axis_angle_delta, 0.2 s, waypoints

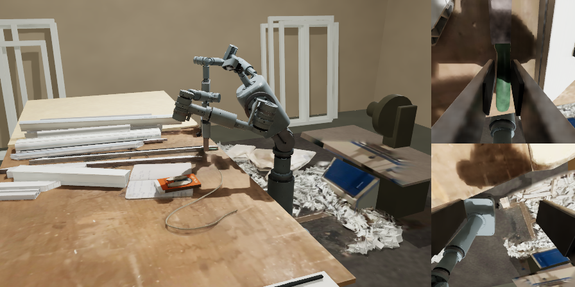R 446 -371 174, 0 0 -100, 0 -100 0, 87. L 421 63 38, -1 0 -100, 14 -99 0, 19. Base. Head 24 58. Camera 275 2142 830, 4 -94 -34, -100 -4 0

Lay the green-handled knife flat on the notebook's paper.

right position: 0.0 0.0 0.0
left position: 0.5 0.8 2.3; gripper: 0.6
base: 0.0 0.0 0.0
